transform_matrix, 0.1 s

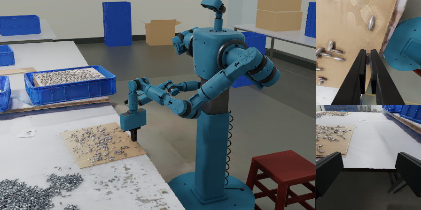R 384 -421 77, 93 0 -36, 1 -100 2, 72. L 468 -6 33, -1 -1 -100, -95 -33 1, 5. Camera 942 1677 861, -32 -88 -34, -94 34 0
right matrix: 0.361 0.012 0.932 0.384 0.023 -1.000 0.004 -0.421 0.932 0.020 -0.362 0.077; gripper: 0.072
left matrix: 0.327 -0.945 -0.008 0.468 -0.945 -0.327 -0.010 -0.006 0.007 0.011 -1.000 0.033; gripper: 0.005

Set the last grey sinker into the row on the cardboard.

right matrix: 0.361 0.012 0.933 0.385 0.024 -1.000 0.004 -0.421 0.932 0.021 -0.361 0.078
left matrix: 0.307 -0.952 -0.008 0.471 -0.952 -0.307 -0.009 -0.008 0.006 0.010 -1.000 0.041; gripper: 0.000
